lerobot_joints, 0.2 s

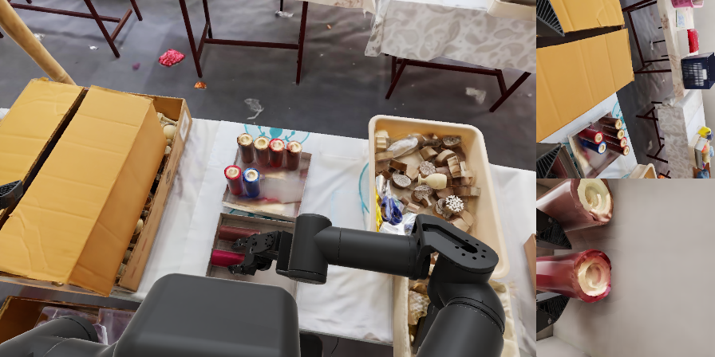R joints -68 -33 97 -120 123 -48 -3, 264 79 30, -3 56 -83, -100 -6 0, 50. L joints 64 49 120 -135 84 76 -42, 266 435 446, 75 -32 -58, -39 -92 1, 108. Camera 99 -52 923, 44 9 -89, 20 -98 0
{"right_j1.pos": -68.4, "right_j2.pos": -33.1, "right_j3.pos": 97.3, "right_j4.pos": -119.9, "right_j5.pos": 123.0, "right_j6.pos": -48.1, "right_j7.pos": -3.0, "right_grip.pos": 46, "left_j1.pos": 64.1, "left_j2.pos": 48.9, "left_j3.pos": 120.4, "left_j4.pos": -135.4, "left_j5.pos": 84.0, "left_j6.pos": 75.6, "left_j7.pos": -42.3, "left_grip.pos": 100}

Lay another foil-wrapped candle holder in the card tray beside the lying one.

{"right_j1.pos": -69.1, "right_j2.pos": -33.0, "right_j3.pos": 97.1, "right_j4.pos": -119.1, "right_j5.pos": 123.2, "right_j6.pos": -48.0, "right_j7.pos": -4.3, "right_grip.pos": 53, "left_j1.pos": 64.1, "left_j2.pos": 48.9, "left_j3.pos": 120.4, "left_j4.pos": -135.4, "left_j5.pos": 84.0, "left_j6.pos": 75.6, "left_j7.pos": -42.3, "left_grip.pos": 100}
